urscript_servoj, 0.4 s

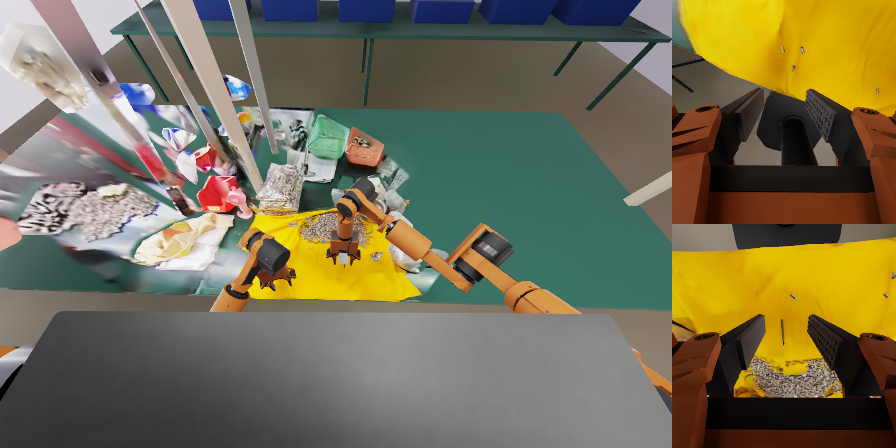R joints 146 -98 -145 -63 40 104 -123, 384 -26 114, 0 0 -100, 7 100 0, 48. L joints -84 -105 134 -114 17 119 -55, 301 183 110, 0 0 -100, 33 -94 0, 48. Torso joints 66. Base. Camera 60 -1 878, 54 0 -84, 0 -100 0
servoj([2.5524, -1.7118, -2.5239, -1.0974, 0.7028, 1.8077, -2.1390]) # right
rq_move(85) # right
servoj([-1.4710, -1.8348, 2.3448, -1.9872, 0.2967, 2.0848, -0.9617]) # left
rq_move(88) # left
set_torso([0.066])
set_base([0.000, 0.000, 0.0000])

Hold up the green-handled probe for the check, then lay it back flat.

rq_move(80) # right
rq_move(79) # left
set_base([0.019, -0.002, 0.0000])
